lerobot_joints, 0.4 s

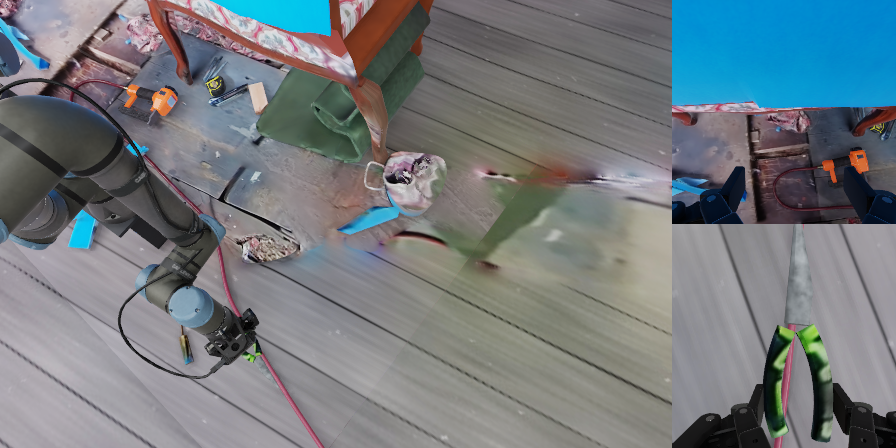R joints -176 -126 -130 -5 88 17, -106 -797 119, -4 -17 -98, -97 23 0, 62. L joints -46 -53 -111 -87 72 42, 367 357 648, 47 -1 -89, -2 -100 0, 88. Camera -56 -1095 1188, 31 24 -92, 56 -83 -3
{"right_j1.pos": -175.7, "right_j2.pos": -125.9, "right_j3.pos": -130.3, "right_j4.pos": -5.2, "right_j5.pos": 88.4, "right_j6.pos": 17.3, "right_grip.pos": 71, "left_j1.pos": -46.0, "left_j2.pos": -52.8, "left_j3.pos": -110.8, "left_j4.pos": -86.5, "left_j5.pos": 72.2, "left_j6.pos": 41.6, "left_grip.pos": 100}

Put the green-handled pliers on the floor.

{"right_j1.pos": -189.5, "right_j2.pos": -133.0, "right_j3.pos": -123.8, "right_j4.pos": -5.0, "right_j5.pos": 88.0, "right_j6.pos": 19.9, "right_grip.pos": 25, "left_j1.pos": -46.0, "left_j2.pos": -52.8, "left_j3.pos": -110.8, "left_j4.pos": -86.5, "left_j5.pos": 72.2, "left_j6.pos": 41.6, "left_grip.pos": 100}
